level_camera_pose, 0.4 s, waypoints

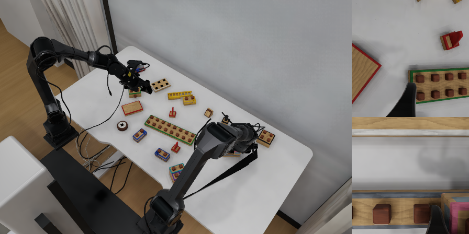R 275 1147 698, 0 97 25, 100 1 -3, 41. L -145 990 920, 47 86 19, 82 -34 -46, 77. Camera 1182, 0 79 61, 100 0 0
R569787424500597525600501497041 L464747480547586519582466454077

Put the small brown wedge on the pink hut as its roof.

R568777428503595530600498494040 L464748480547586519582466454077
